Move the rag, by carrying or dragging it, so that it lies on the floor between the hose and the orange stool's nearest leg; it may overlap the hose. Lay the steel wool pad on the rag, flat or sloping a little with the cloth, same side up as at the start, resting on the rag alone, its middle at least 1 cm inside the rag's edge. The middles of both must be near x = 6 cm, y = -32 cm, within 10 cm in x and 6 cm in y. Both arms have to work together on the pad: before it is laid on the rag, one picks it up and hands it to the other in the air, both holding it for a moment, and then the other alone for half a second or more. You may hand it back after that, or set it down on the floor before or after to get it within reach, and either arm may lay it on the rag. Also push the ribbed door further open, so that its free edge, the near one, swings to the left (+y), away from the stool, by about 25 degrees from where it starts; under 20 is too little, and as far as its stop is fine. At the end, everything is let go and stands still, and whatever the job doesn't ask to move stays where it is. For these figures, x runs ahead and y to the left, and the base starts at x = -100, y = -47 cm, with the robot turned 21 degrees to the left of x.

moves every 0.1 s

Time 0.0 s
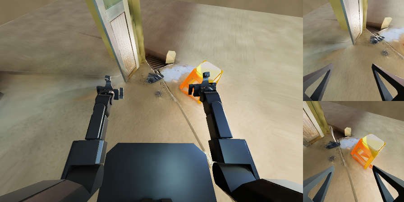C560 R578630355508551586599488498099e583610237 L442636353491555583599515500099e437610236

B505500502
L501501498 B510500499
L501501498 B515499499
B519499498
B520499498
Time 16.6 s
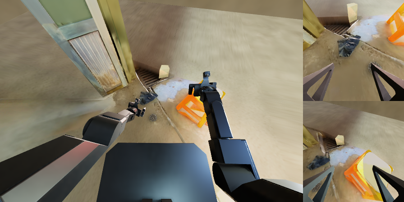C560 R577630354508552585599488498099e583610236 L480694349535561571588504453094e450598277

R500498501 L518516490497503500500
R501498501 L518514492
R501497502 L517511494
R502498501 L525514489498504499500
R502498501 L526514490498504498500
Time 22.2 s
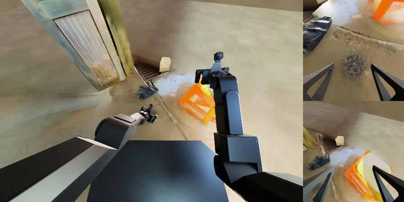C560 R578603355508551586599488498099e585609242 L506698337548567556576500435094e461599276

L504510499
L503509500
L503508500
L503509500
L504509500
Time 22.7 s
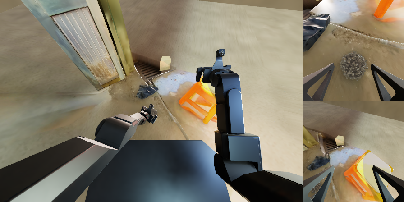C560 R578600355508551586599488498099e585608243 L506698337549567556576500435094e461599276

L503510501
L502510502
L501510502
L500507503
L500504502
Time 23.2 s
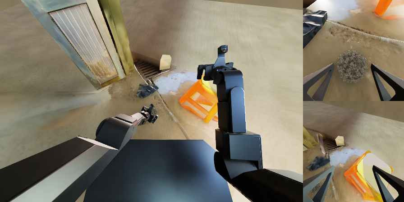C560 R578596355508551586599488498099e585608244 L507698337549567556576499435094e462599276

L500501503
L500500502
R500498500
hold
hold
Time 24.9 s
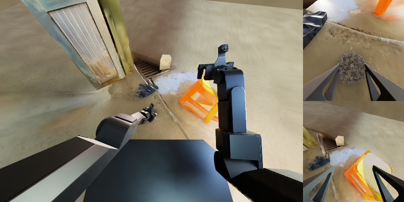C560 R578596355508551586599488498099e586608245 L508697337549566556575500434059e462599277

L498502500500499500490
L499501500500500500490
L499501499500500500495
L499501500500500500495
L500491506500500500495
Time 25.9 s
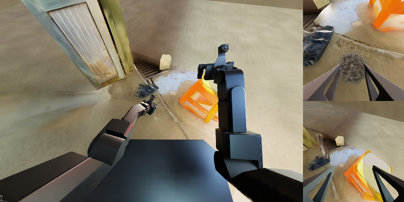C560 R578596355508551586599488498099e586608245 L508679346550569553574499433057e454607261

L487438510506500498500
L485443504505500498500
L485442504504500499500
L486440506504500499500e484502486
L486440505505500498500e485501490
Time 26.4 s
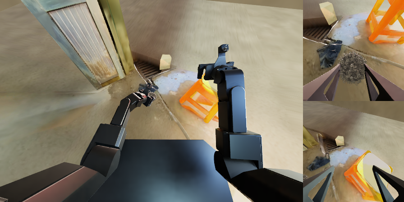C560 R578596355508551586599488498099e586608245 L504654348552566554574497433057e450609252

L484444502505501501500
L490455499503501499500
L492463500
L492481500
L494492500
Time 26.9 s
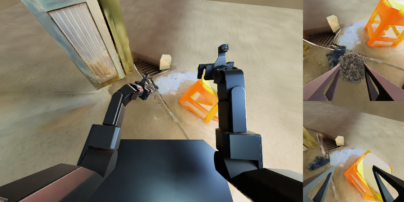C560 R578596355508551586599488498099e586608245 L500635349553564556572500431057e447609251

L495500498
L495501498
L495500499
L495500499
L496500499
L498501498
L500502498
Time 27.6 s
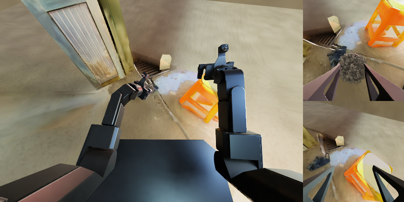C560 R578596355508551586599488498099e586608245 L499634349553564556573501431057e446609251

L500502498
L500502499
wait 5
B505502500
B509505499
B513507500
B516510500
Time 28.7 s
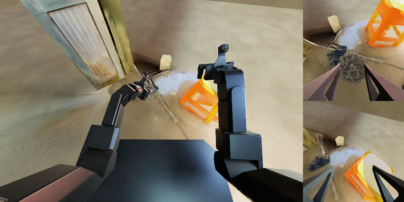C560 R578596355508551586599488498099e586608245 L499635349553564556573500431057e446610250

B517511500
B517511500
B517511500
B517511500
B517512500
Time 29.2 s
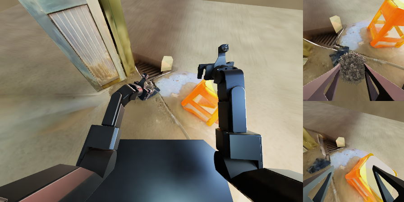C560 R578596355508551586599488498099e586608245 L499635349553564556573500431057e446610250

B517512499
B517512499
B517511500
B517511500
B517511500
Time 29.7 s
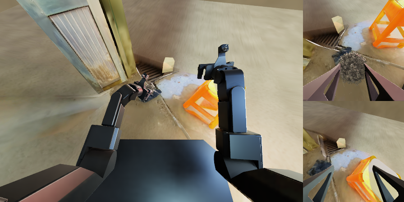C560 R578596355508551586599488498099e586608245 L499635349553564556573500431057e446610250

B517511500
B517512500
B517512500
B517512499
B517511500
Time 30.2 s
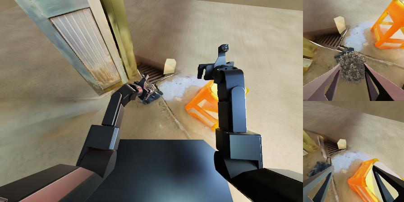C560 R578596355508551586599488498099e586608245 L499635349553564556573500431057e446610250

B517511500
B517511500
B517511500
B517511499
B517511500
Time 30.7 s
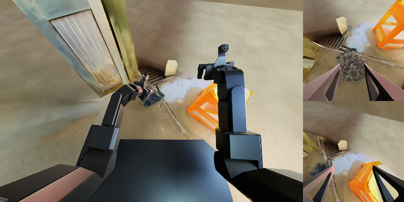C560 R578596355508551586599488498099e586608245 L499635349553564556573500431057e446610250

B517512500
B517512500
B517512500
B517511500
B517511500
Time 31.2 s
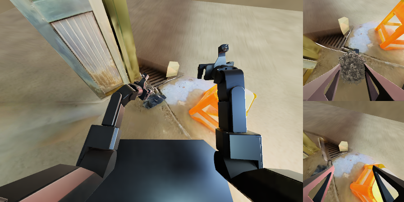C560 R578596355508551586599488498099e586608245 L499635349553564556573500431057e446610250

B517511499
B517511499
B517512500
B517512500
B517512500
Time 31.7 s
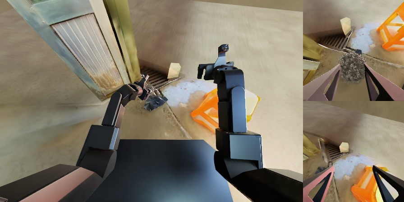C560 R578596355508551586599488498099e586608245 L499635349553564556573500431057e446610250

B517511500
B517511500
B517511500
B517511500
B517511500
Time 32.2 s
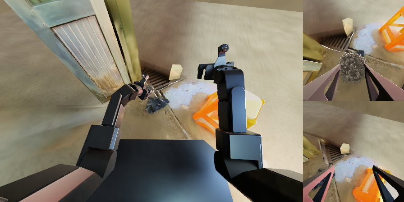C560 R578596355508551586599488498099e586608245 L499635349553564556573500431057e446610250

B517512499
B517512499
B517512500
B517511500
B517511500
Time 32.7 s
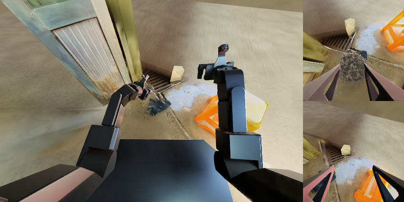C560 R578596355508551586599488498099e586608245 L499635349553564556573500431057e446610250

B517511500
B517511500
B517511500
B517512500
B517512500
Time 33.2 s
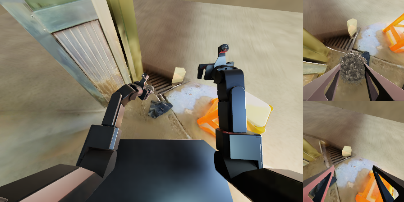C560 R578596355508551586599488498099e586608245 L499635349553564556573500431057e446610250

B517512500
B517511500
B517511499
B517511499
B517511500
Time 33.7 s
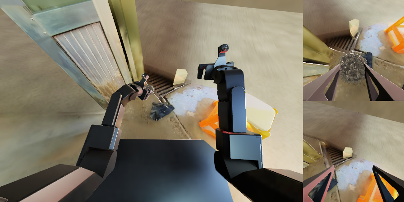C560 R578596355508551586599488498099e586608245 L499635349553564556573500431057e446610250

B517512500
B517512500
B517512500
B517511500
B517511499
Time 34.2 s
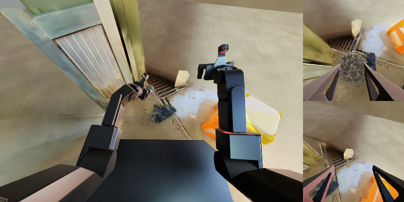C560 R578596355508551586599488498099e586608245 L499635349553564556573500431057e446610250

B517511500
B517511500
B517511500
B517511500
B513509500
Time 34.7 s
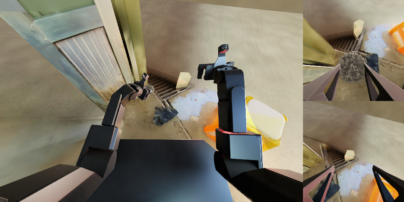C560 R578596355508551586599488498099e586608245 L499635349553564556573500431057e447610250

B509506500
B505504500
hold
hold
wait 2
R496505502499499501500e500500501
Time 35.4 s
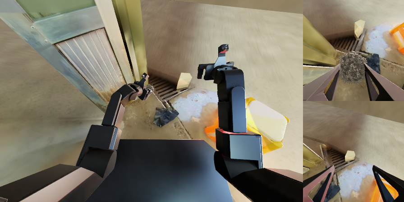C560 R577596355508551586599488498099e586608245 L499635349553564556573501431057e446610250

R483517506496497503500e499499505
R465536510491494506500e497499510
R445556513487490508500e495498517
R434569512483489509500e492497522
R426583503479488509500e489496525
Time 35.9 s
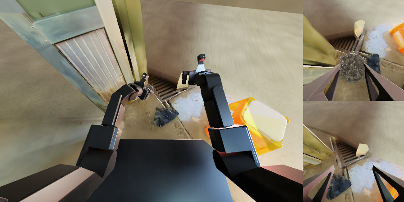C560 R557617359490565575599502511099e585606251 L499635349553564556573501431057e446610250

R423591493476489507500e486496527
R428598480474491503500e484495528
R439599470473493500500e483494528
R455596461474494496500e483493527
R473588458477497492500e483493526
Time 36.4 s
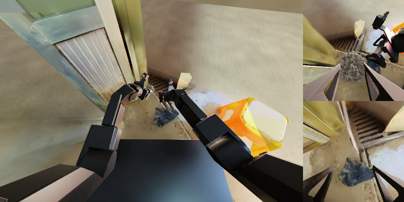C560 R530658348478587544597514519099e580604262 L499635349553564556573501431057e446610250

R491578459479498489500e484492524
R502564463483499488500e484493521
R510549472488501488500e486493518
R511534479491500490500e488495514
R506519489495499493500e491496510
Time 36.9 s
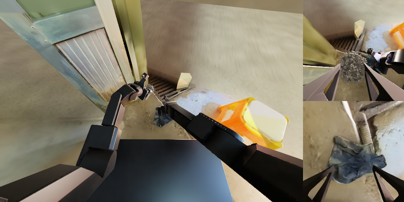C560 R533688330496598518599501516099e575601270 L499635349553564556573501431057e446610250

R498506498498500497500e493498507
R493499503
R491497504
R492498503
R492498502
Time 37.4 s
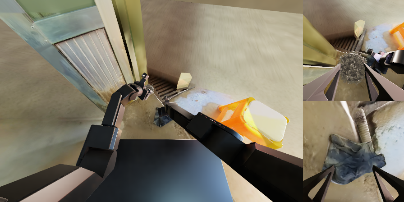C560 R533689330498599517599499515099e574600271 L499635349553564556573501431057e446610250

R492499502
R493499502
R497499501
hold
hold
hold
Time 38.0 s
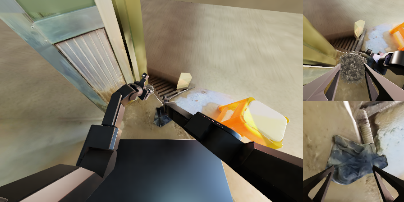C560 R531689330497599517599500516099e573600271 L499635349553564556573501431057e446610250

R501503500500500500460
R501506499500500500460
R502507498500500500473
R499506497500500500493
R498507497
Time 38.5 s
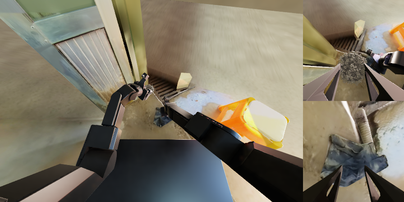C560 R533691330498598518599499515057e573600271 L499635349553564556573501431057e446610250

R497507497
R498508496
R499507497
R500506498
R499506499
